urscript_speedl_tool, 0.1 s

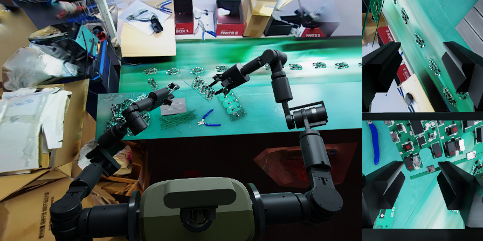R 177 1038 632, -55 84 5, -58 -42 70, 38. L -34 993 588, 50 61 62, -44 79 -42, 47. Camera 1184, 0 92 40, 100 0 0

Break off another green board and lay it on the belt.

speedl(in_tool([0.000, 0.000, 0.000, 0.00, 0.00, 0.00]), a=5) # right
rq_move(149) # right
speedl(in_tool([0.112, -0.147, -0.022, 0.09, 0.13, 0.17]), a=5) # left
rq_move(94) # left
